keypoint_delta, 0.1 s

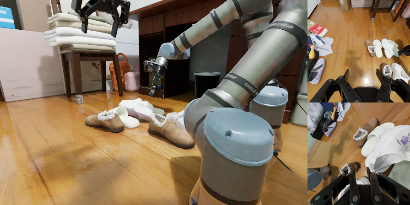R -10 167 836, -28 80 -53, -16 51 85, 40. L -156 -75 473, -35 88 31, 68 1 73, 88. Camera 339, 0 26 97, 100 0 0

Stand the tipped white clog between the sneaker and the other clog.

R488525551450463491491491480
